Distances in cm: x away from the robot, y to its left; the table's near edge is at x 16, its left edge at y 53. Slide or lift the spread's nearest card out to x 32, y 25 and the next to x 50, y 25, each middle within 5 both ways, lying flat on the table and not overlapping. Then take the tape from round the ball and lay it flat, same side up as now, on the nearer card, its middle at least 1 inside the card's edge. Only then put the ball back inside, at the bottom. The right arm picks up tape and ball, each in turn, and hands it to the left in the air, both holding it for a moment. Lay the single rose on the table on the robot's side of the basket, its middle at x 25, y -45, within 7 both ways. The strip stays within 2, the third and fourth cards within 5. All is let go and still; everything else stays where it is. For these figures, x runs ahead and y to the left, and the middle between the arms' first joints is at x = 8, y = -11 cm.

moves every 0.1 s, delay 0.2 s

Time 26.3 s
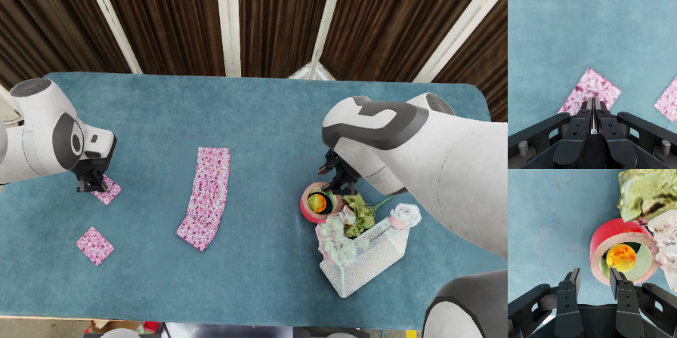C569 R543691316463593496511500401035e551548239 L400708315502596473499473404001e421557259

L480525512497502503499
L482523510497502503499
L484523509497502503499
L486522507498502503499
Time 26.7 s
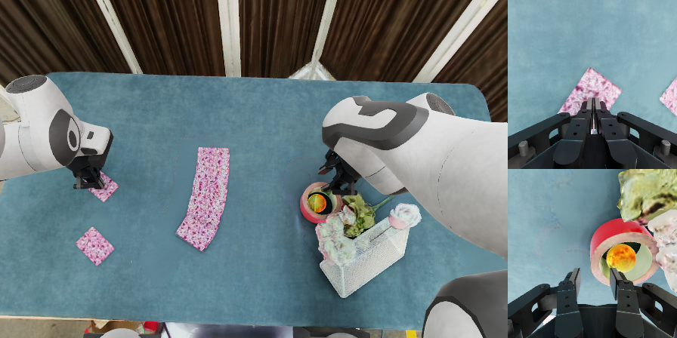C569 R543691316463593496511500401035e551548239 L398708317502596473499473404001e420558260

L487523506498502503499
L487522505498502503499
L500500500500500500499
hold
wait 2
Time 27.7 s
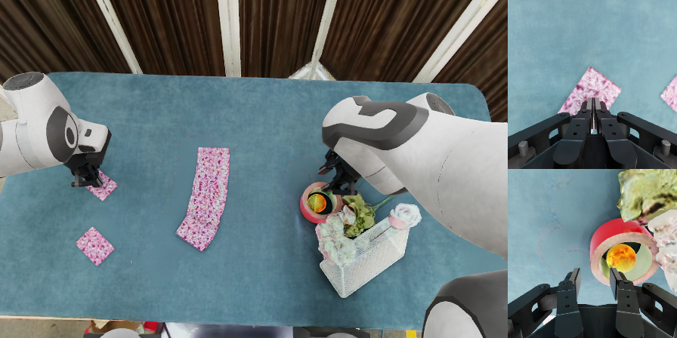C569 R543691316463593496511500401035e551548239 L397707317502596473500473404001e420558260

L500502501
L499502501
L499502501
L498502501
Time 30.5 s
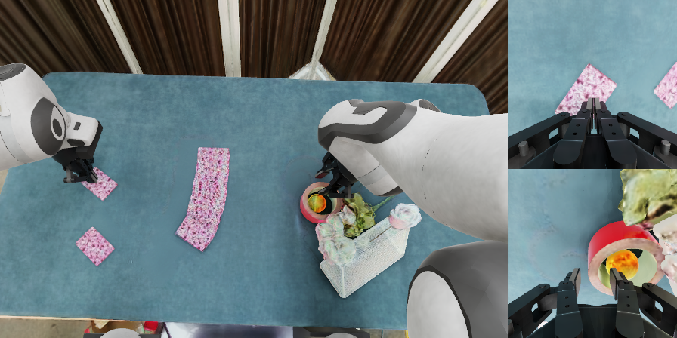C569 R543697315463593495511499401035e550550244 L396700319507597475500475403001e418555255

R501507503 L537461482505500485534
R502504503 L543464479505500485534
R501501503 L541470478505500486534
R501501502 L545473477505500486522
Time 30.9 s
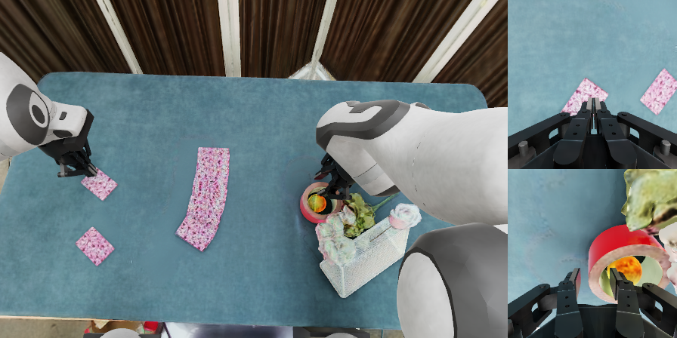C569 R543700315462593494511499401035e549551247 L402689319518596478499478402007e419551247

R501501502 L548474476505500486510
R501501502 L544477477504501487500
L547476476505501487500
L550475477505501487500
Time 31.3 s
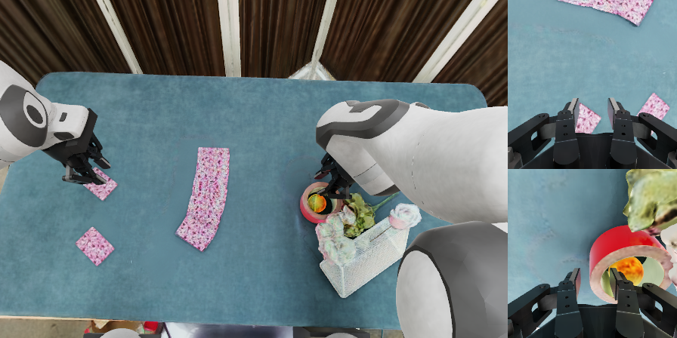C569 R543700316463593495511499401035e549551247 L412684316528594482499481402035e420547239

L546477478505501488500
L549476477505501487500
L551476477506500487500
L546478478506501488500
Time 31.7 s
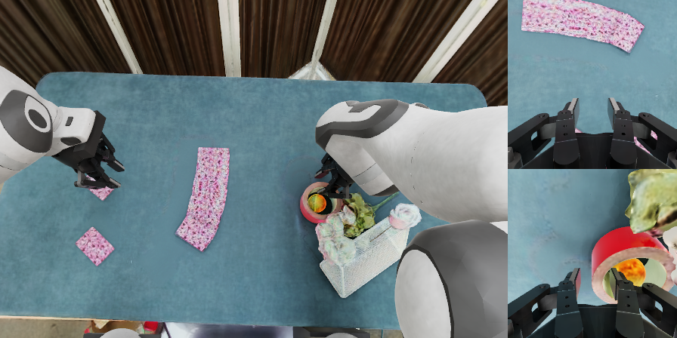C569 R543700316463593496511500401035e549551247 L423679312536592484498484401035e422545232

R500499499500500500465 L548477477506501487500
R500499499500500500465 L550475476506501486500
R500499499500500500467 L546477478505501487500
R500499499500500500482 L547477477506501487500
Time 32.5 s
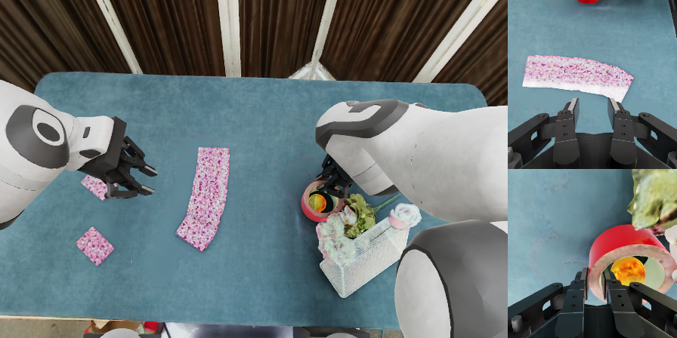C569 R543700316463593496511500401016e549551247 L446670306552585491499490401035e424543219

L544478477506501488500
R499490500 L545477476506501487500
R498482501 L547476476507500487500
R498480501 L540479478506501488500
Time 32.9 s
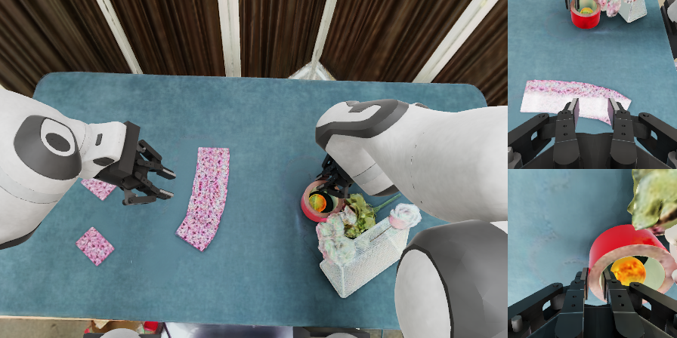C569 R543700316463593496511500401016e549551247 L457666303559580494499493400035e425543212

R498465501 L536482479506501490500
R498452500 L531483481506501490500
R498453499 L524486483505501492500
R496447497 L517490485505501493500
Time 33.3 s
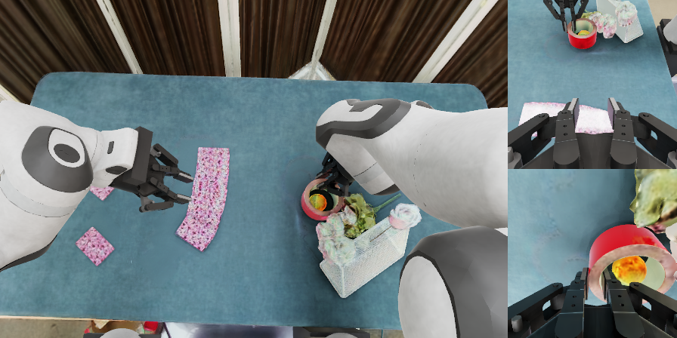C569 R543697317463593496511501401016e549550245 L467661299566575496499496400035e424543206

R494445494 L511492487504501495500
R493443491 L509493489504501495500
R495455490 L508493490504501496500
R484463489498502499490 L508493490504501496500
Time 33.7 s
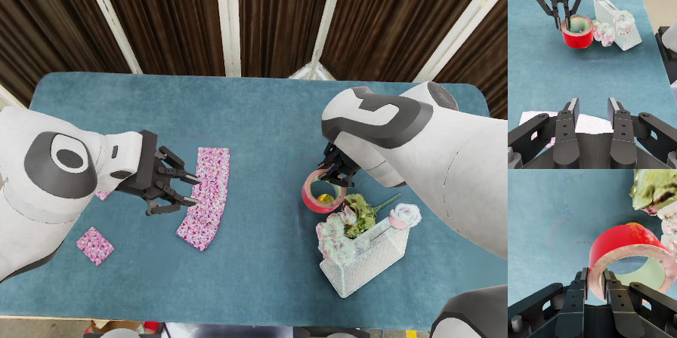C569 R541685319462593497511501401016e551547236 L470660298568573497499497400035e424543204

R473470488498503499490 L507494490503501496500
R464474488498503498490 L505495492502500497500
R456480488498503498490 L502497495
R453484489498503498490 L500498499
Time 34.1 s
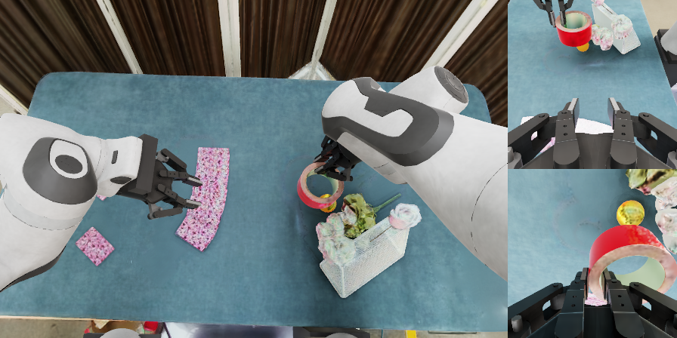C569 R536676319461592498510502400016e552545228 L472659296570572498498499400035e424544201

R453488490499504498490
R468491492500504498490 L499500503
R467491494500504499490 L500501502
R465491495500505500490 L501501502e506499505
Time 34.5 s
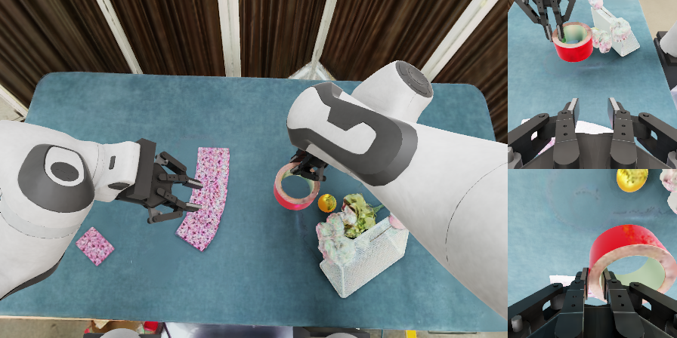C569 R522673317462593496509500400016e550544225 L472658295571571499499500400035e423544199

R458490495500506500490 L501502502e506499504
R466491496500505500490 L500502502
R463491496500505500490 L499502503
R461492497500505500490 L498502503
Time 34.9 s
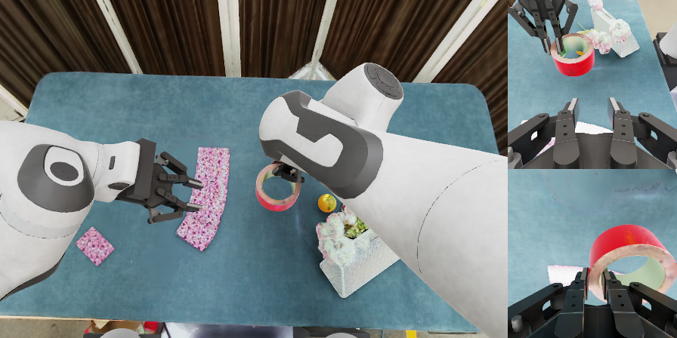C569 R511673317463593497507500400016e548544225 L472658295571570499499500400035e423544199

R456492498500506500490 L499502503
R465493499500505500490 L499501503
R463494501500505501490 L500501503
R465495503499505501490 L501501503
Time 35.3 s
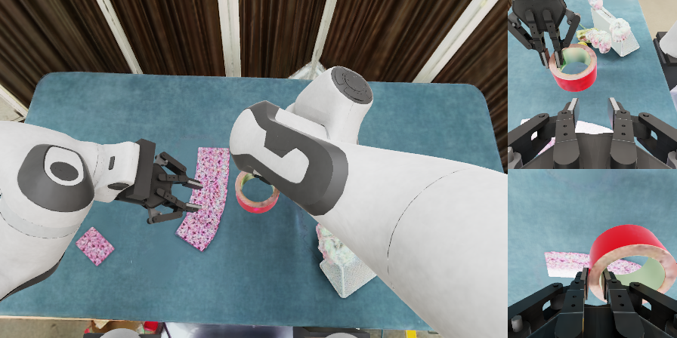C569 R500672315463593498505500400016e546544224 L472658295571571499499500400035e424544199

R465495505499505501490 L501501502
R466496506499504500490
R471498507499504500490
R474499507499504500490
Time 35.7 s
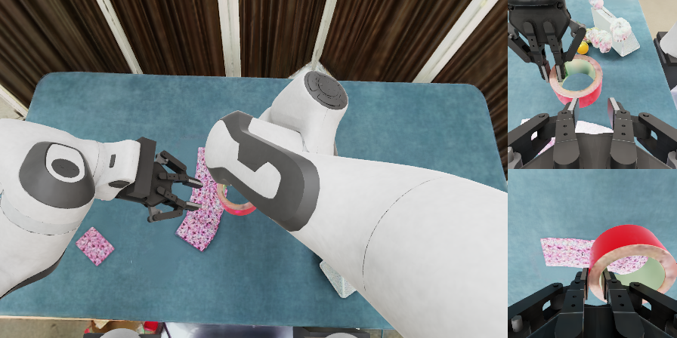C569 R491671314463593500503501400016e544544224 L472658295571571499499500400035e425544200

R478499507499504500490
R481499507499504500490
R482498507499503500490
R483498507499503500490
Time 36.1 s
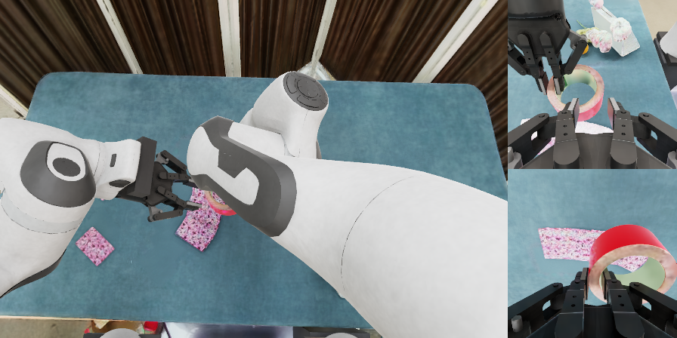C569 R485671314463593500502501400016e543545225 L472659296571571499498499400035e425544200

R483498507499503501490
R483498507499503500490
R485498507499503500490
R488498507499503500490
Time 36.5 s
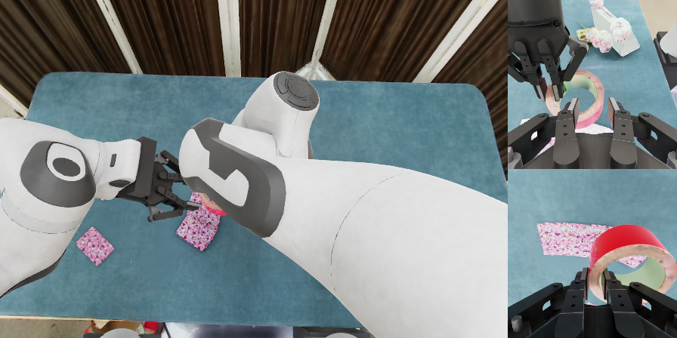C569 R482671314463593500501501400015e542545226 L472659296571571499499499400035e425544200

R491498507499503500490
R493498507499503500490
R493498507499503500490
R493498506
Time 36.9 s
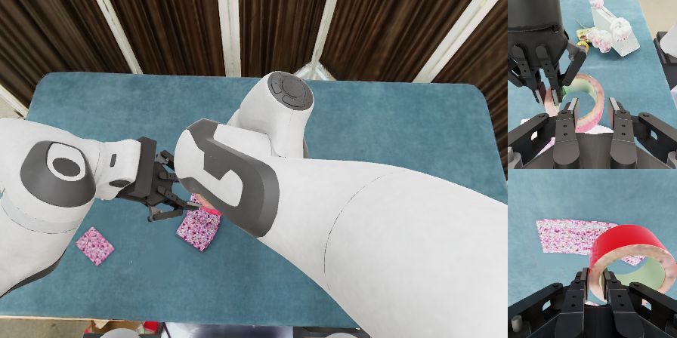C569 R480671314463593500501501400015e541545227 L472659296571571499499499400035e425544200

R494498506
R496499504
R498500502
hold
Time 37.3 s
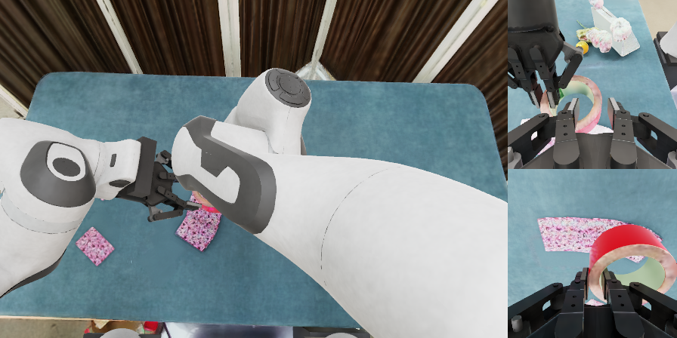C569 R479670315462593501498500400015e541545228 L472659296571571499499499400035e425544200

R502501499
R502500499
R502500499
R502499499
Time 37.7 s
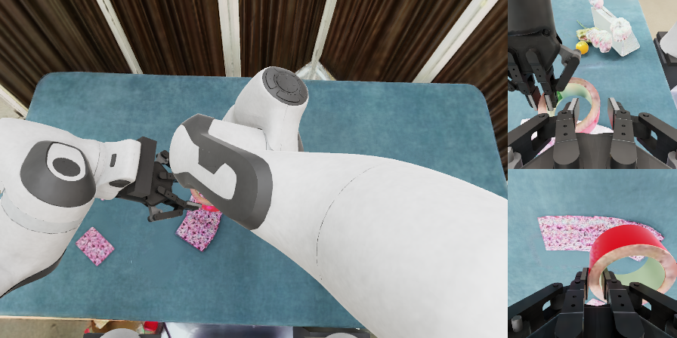C569 R478670316462593500498500400015e540545228 L472659296571571499499499400035e425544200

R502499499
R502499499
R502499499
R502499499
R502499499
R502499499
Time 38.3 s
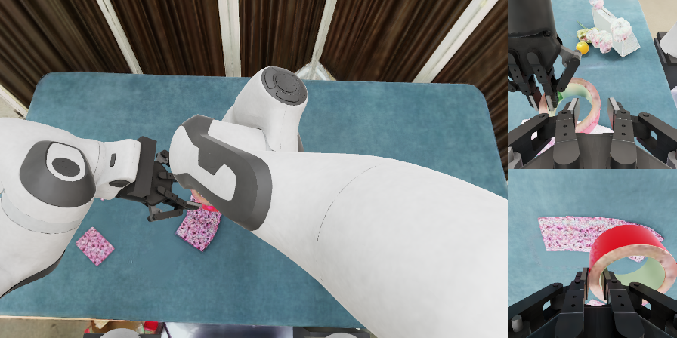C569 R478670316463593500498500400015e540545228 L472659295571571499498500400035e424544200

R502499499
R502499499
R501499499
R501499498
R501499498
R501499498
R501499498
R501499498
R501499498 L505507501
L509514501
L514523501
L516531502
L514533504
L512533505499502503500
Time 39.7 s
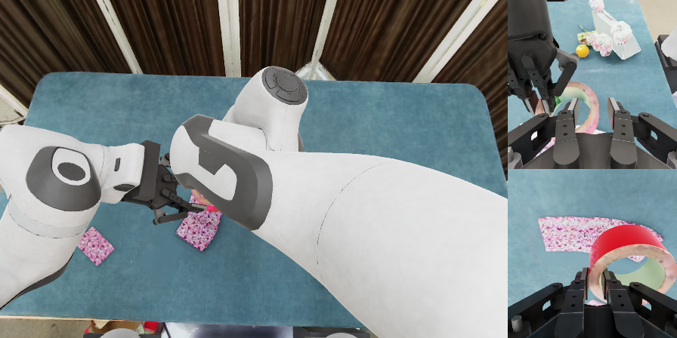C569 R478670316463593500498500400015e540545228 L475660295572569500500500400035e424544201

L509530506499502503500
L509528507
L507521509
L505516509
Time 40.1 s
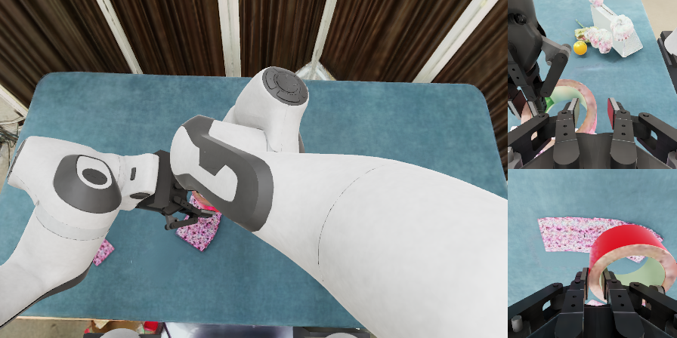C569 R478670315463593500498500400015e540545228 L478666293572570500499500400035e425543206

L504511510
L503508511
L503507511
L503507511
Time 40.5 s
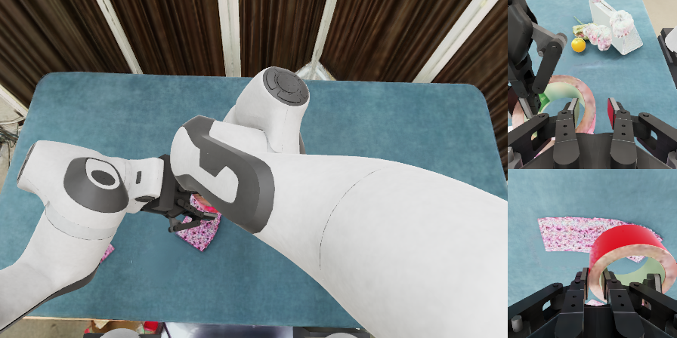C569 R479670315463593500498500400015e541545228 L479669293572570499499500400035e426543209

L503508509
L502508506
L501507503499500500464
L499504501499500500464
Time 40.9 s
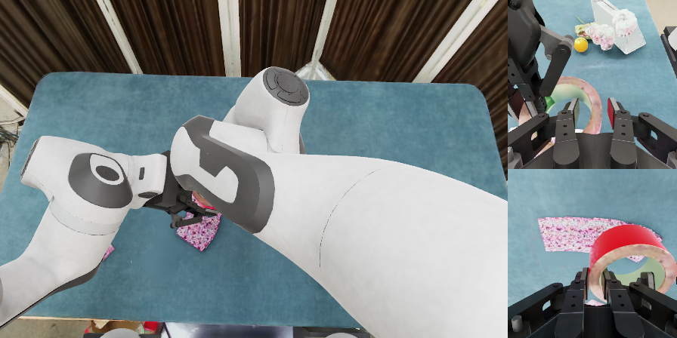C569 R479670315463593500498500400015e541545228 L480670295571571499498501400035e427543211

L498501500500500500465
R499501499 L498498501501499500479
R497501498 L497497501501499500482
R497501498 L497497501501499500482
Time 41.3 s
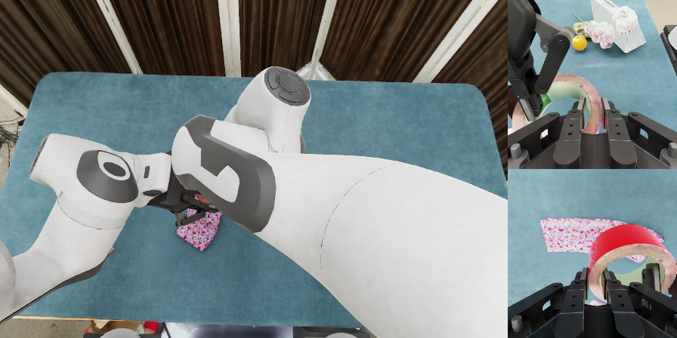C569 R479670316463593501498500400016e541545228 L481672295571571498498499400019e427543215

R497501498 L497497501501499500482
R497501498 L497497501
R497501498 L497497501
R497501498 L497497501
R497501498 L497497501
R497501498499499500515 L497497501
R497500498499499500515 L497497501
R497500498499499500515 L497497501
R498500500500500500506 L497497500
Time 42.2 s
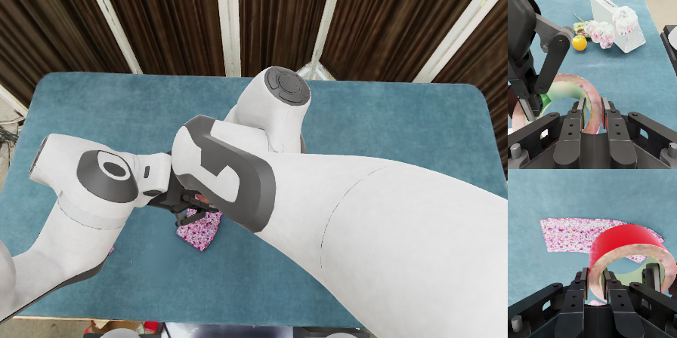C569 R479670316463593501498500400020e541545228 L481672295571571498498499400019e427543215

R502491503 L499496499
R505483503 L499496499
R517473501501501499538 L496507498
R528466500500502499538 L494518498
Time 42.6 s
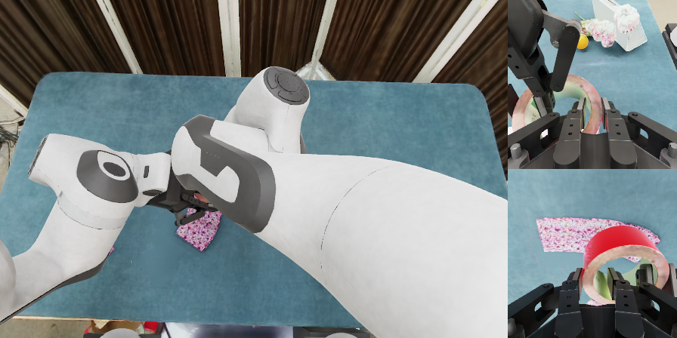C569 R479670315463593500499499400030e541545227 L480672296570571499498500400019e427543215

R528471499500503499536 L494520497
R535484497501504497525 L482523491
R540499493500506495513 L470523486
R542509490499506494500 L462520483
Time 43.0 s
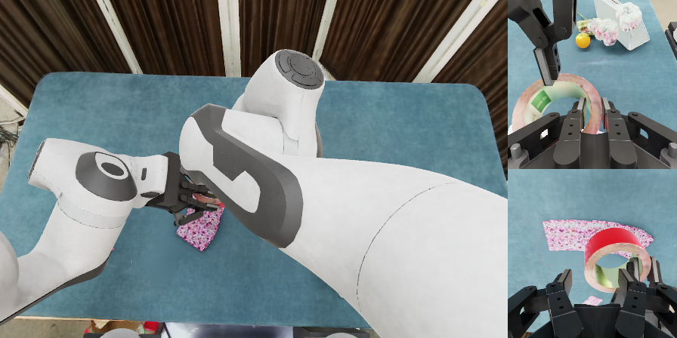C569 R485660315464593500497499400066e545544221 L478675296571570500499501400019e427543217

R544513489499507494500 L457515478
R545512490499507494500 L455510474
R545510490500507494500 L456506472498503500490
R534506493501505496500 L470501477499503499490
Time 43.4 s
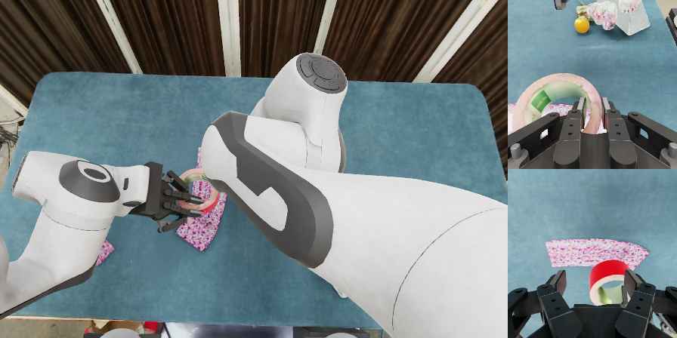C569 R496663313470595500492497400068e547543216 L466681293570571501501501400019e426543220

R533505492501505496500 L471498477
R535506492501505495500 L469497475
R540507492501506494500 L463497473
R532506494501505496500 L472496477
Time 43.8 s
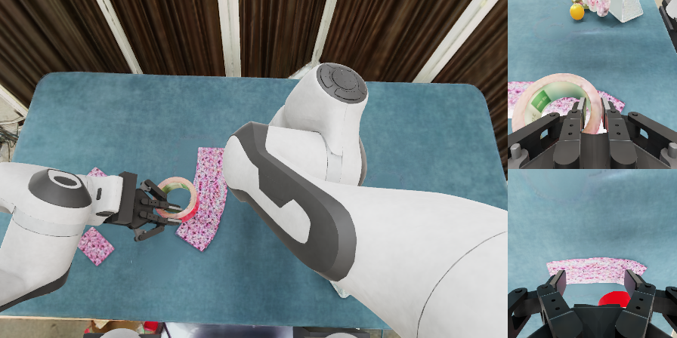C569 R504665310473596500487497401068e548543214 L456683290570571501500501400019e424543220

R533506494501505496500 L471496476
R535506493501506495500 L470497474
R539508492501507494500 L465498472
R531506494501505496500 L474497477
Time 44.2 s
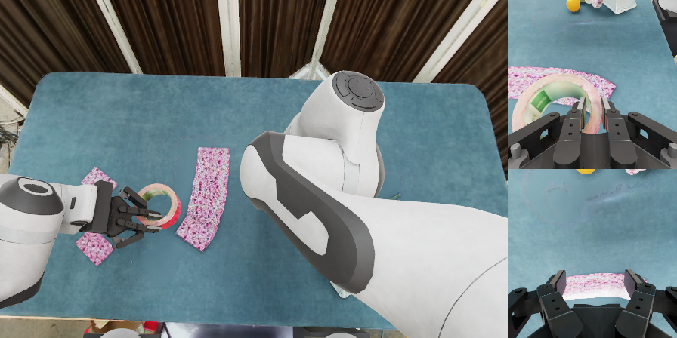C569 R513667308478598500483496402068e549543211 L445684286570571501500501400018e422543218

R531508494501505496500 L473497476
R533511495501506495500 L471498475
R537514494501507494500 L465499473
R529512496502505495500 L474498478
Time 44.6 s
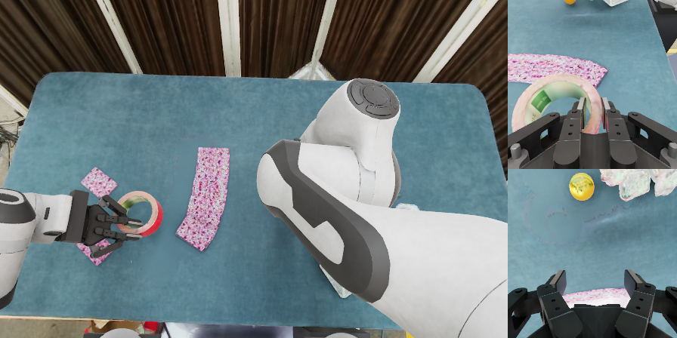C569 R522669306483599500478496403068e550543209 L434684282570571501500501400018e420543217

R527517497502505495500 L472499479
R526521499502506495500 L470501478498503499490
R529527499501507494500 L464502477498503499490
R522524500501505495500 L472501482498503499490
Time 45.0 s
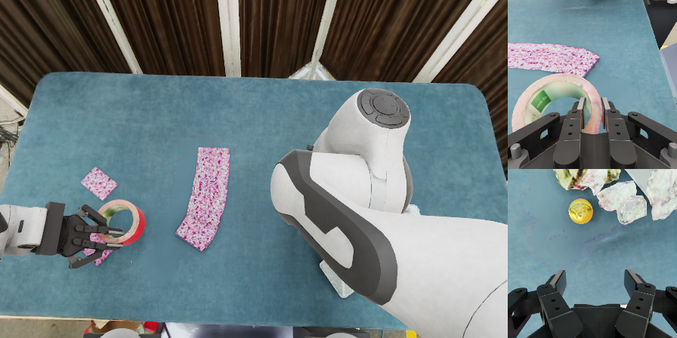C569 R530673304488599500472496404068e550543209 L424685277570571502501502400018e418543216

R519529503500505495500 L470506483497503498490
R514532505500504495500 L472510484497503498490
R512534507500504495500 L471513484496504498490
R510534506500504496500 L473514484496504498490
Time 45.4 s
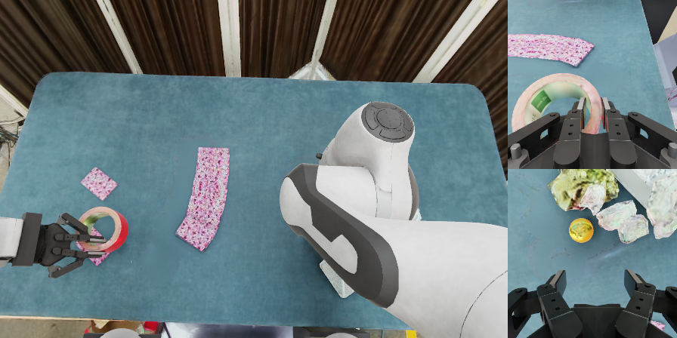C569 R537678303493600500467498406068e550543211 L415685273570572504502503400018e416543216

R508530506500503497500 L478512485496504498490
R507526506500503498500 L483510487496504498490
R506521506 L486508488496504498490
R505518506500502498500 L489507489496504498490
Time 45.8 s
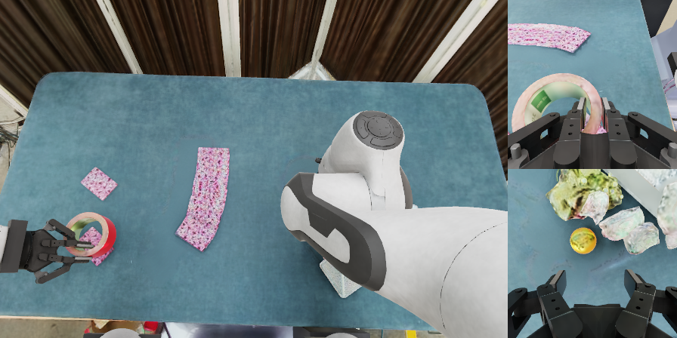C569 R539684303497600500464499407068e549543217 L407689271569572504502503400018e413544222

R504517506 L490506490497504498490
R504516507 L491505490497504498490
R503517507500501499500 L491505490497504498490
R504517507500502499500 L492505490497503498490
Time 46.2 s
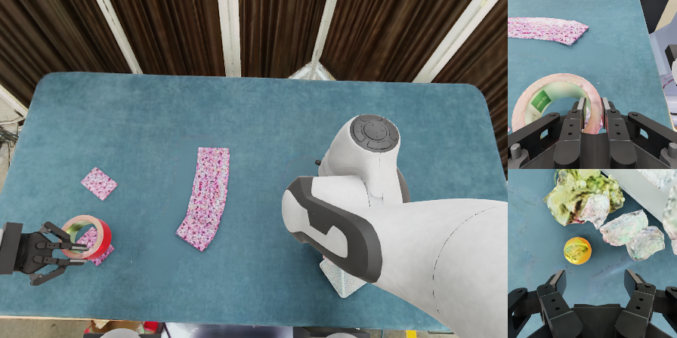C569 R541687303499600500462499407068e549543221 L404691270569572503501503400018e411545226

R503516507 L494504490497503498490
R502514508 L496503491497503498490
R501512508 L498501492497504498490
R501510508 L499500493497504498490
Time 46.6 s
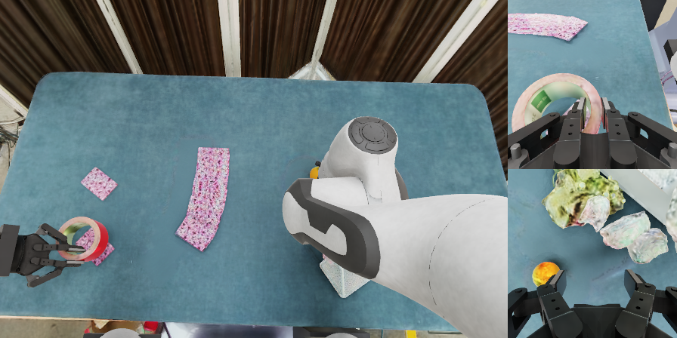C569 R541689303499600499461499408068e549544223 L402692269569572503501502400018e410546228

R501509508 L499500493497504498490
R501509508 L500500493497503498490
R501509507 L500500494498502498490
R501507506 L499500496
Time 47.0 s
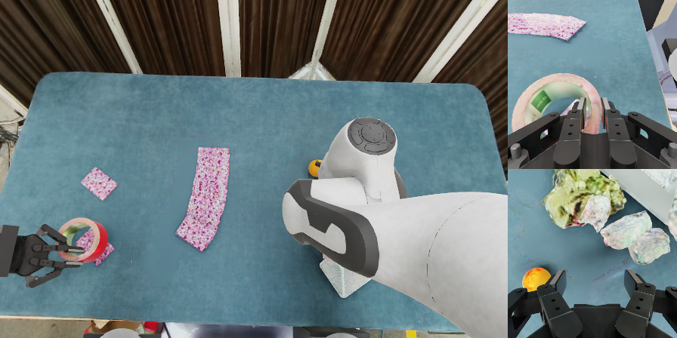C569 R541690303500600500461499408068e549544224 L402693268570572501500502400018e409546229

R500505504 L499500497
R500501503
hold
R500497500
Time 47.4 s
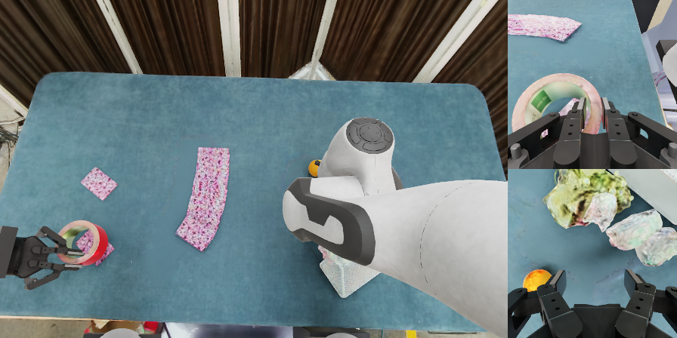C569 R542692305500600499461499408068e549545227 L401693267571571499499500400018e409546230

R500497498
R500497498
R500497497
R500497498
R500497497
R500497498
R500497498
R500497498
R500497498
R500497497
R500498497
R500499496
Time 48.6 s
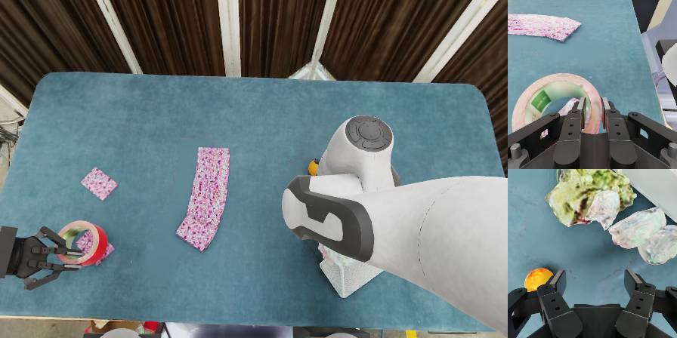C569 R542692305500600500461499408068e549545228 L401693267571571499499500400018e409547230

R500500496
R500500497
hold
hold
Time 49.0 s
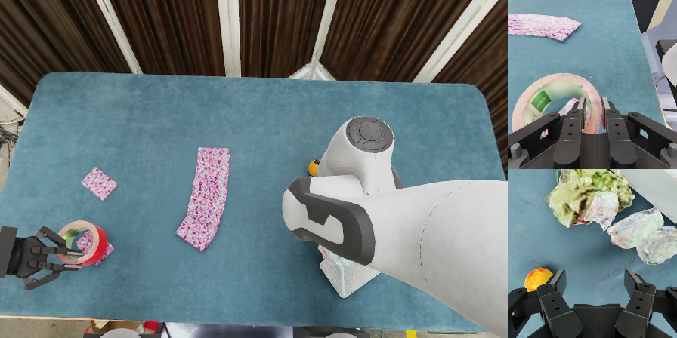C569 R542692305500600500461500408068e549545227 L401693267571571499499500400018e409547230

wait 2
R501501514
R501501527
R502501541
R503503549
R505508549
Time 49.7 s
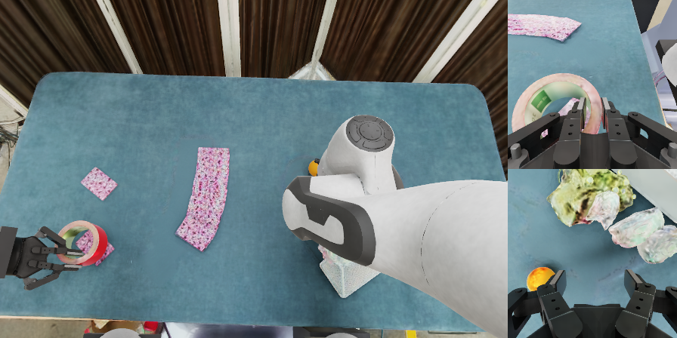C569 R541690308500600501461501408068e549545228 L401693267571571499499500400018e409547230

R506514545
R506517537
R505518531
R505517527
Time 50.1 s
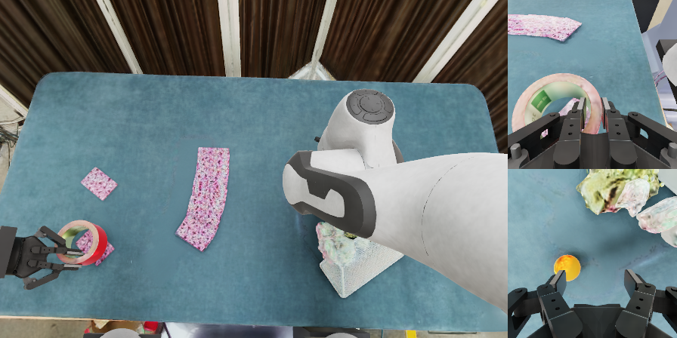C569 R542687317500600502461502408068e549546231 L401693267571571499499500400018e409546230

R504515525
R505514523
R505513522
R505513521
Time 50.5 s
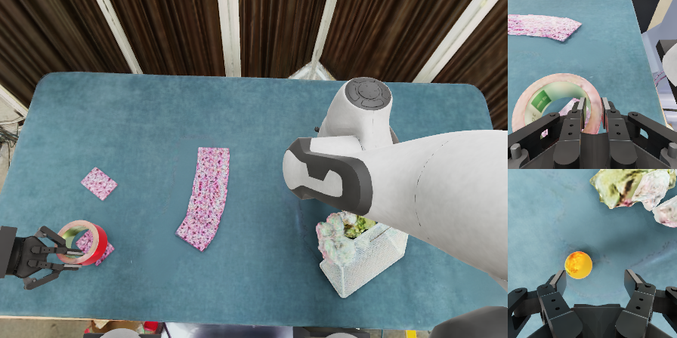C569 R542689322500600501460501408068e549547237 L401693267571571499499500400018e409546230

R505513521
R505513519
R505514516
R505514513
